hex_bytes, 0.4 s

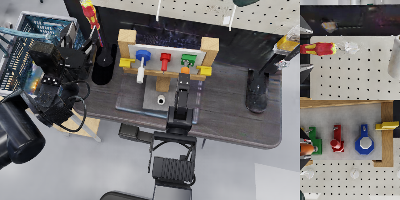R 81 554 242, 15 -1 99, 1 -100 -1, 20. L -163 520 365, 20 6 98, 98 -3 -20, 51. Camera 857, 0 94 33, 100 0 0

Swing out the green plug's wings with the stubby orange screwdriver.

80980681280D7FE8D1EF0800800800800800800860
